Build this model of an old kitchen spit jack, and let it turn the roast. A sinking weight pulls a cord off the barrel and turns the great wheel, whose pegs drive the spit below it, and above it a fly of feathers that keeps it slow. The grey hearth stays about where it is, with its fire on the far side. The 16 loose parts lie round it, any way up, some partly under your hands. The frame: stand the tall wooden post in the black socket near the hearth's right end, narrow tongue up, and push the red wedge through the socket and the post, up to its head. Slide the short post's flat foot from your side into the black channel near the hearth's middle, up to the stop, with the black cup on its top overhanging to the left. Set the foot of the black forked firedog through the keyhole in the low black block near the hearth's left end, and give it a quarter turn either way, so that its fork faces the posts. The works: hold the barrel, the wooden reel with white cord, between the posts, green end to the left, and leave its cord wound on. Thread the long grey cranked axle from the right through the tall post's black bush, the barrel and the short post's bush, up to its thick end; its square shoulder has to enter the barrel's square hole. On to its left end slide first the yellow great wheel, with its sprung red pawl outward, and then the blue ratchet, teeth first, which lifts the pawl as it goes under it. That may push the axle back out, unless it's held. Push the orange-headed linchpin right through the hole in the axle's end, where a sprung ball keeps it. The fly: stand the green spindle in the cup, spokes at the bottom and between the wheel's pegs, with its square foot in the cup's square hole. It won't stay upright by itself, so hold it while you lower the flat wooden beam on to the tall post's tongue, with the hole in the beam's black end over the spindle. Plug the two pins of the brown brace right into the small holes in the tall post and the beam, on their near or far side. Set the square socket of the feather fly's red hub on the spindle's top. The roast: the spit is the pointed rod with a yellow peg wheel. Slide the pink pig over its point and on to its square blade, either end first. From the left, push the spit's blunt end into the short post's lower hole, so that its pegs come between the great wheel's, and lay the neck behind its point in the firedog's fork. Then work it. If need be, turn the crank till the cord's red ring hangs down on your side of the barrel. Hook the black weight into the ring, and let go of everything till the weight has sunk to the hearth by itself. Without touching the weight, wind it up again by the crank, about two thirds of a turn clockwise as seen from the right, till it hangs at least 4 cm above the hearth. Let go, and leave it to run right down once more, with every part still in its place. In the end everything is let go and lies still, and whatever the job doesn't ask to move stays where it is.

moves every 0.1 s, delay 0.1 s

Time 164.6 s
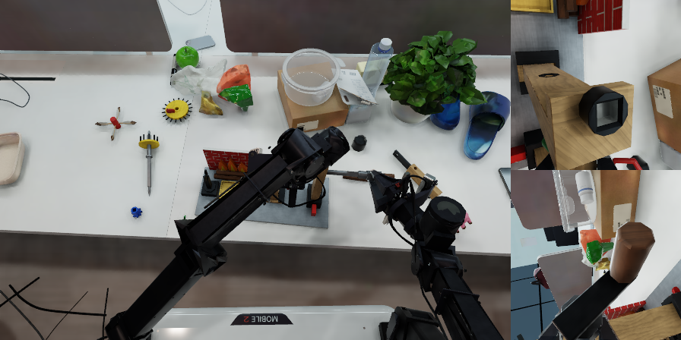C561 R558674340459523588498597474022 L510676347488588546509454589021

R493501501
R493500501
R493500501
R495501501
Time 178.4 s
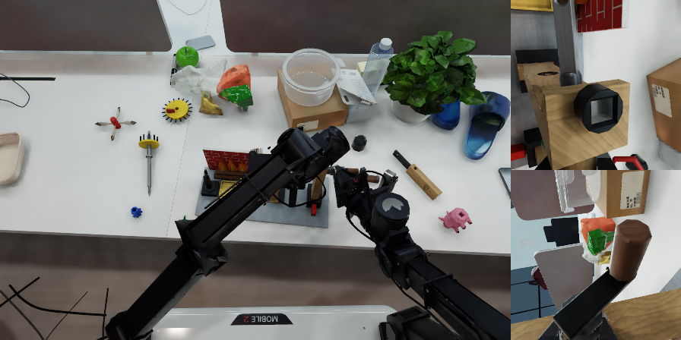C561 R538674344462522590498597475022 L510676347489588547509454588021

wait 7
R497500501
R494500501
R494500501
R494500501
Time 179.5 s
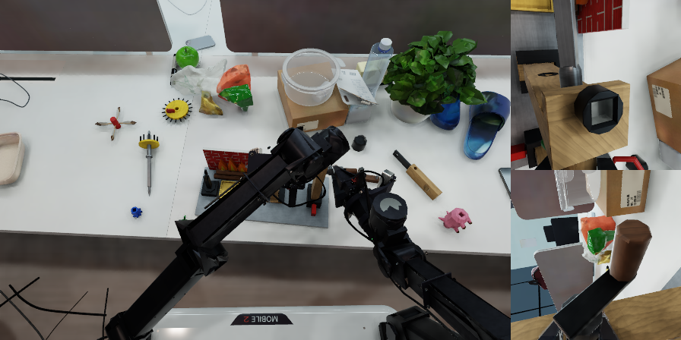C561 R537674344462522590498597475022 L510676347489588546509454589021

R493500501
R494501501
R497500501
R498500501
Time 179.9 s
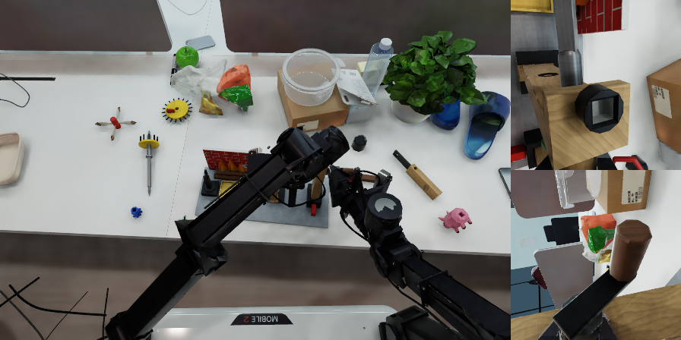C561 R535674344462522590498597476022 L509676347488588546509454589021

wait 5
R500500500
hold
hold
hold
L500500500500500500514
L500500500500500500514
L500500500500500500509
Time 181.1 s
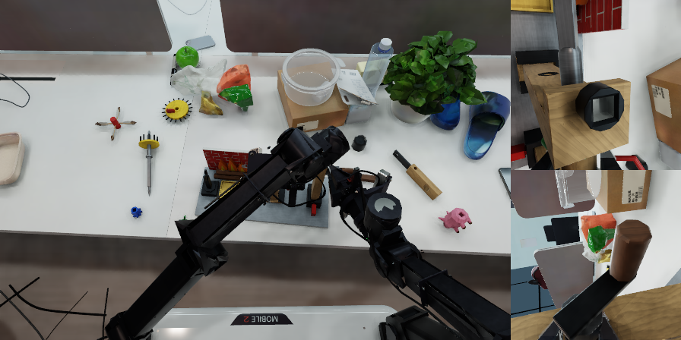C561 R535674344462522590498597476022 L510676347489588547509454588029

hold
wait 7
L501494497500504500500
L502488494500508500500
L502484491500510500500
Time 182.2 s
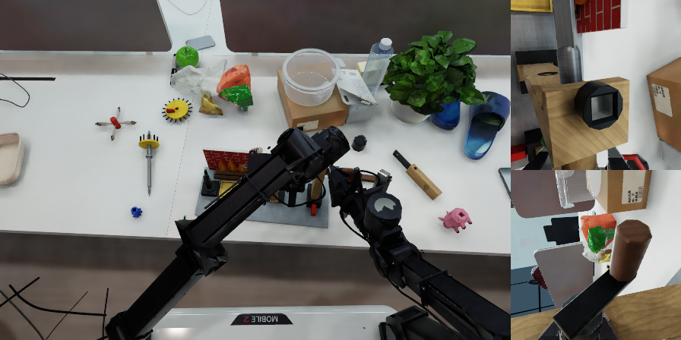C561 R535674344462522590498597476022 L510675347489588547511454588034

L503482489500512499500
L487476487500514502500
L470469487499516504500
L467469501502516501510
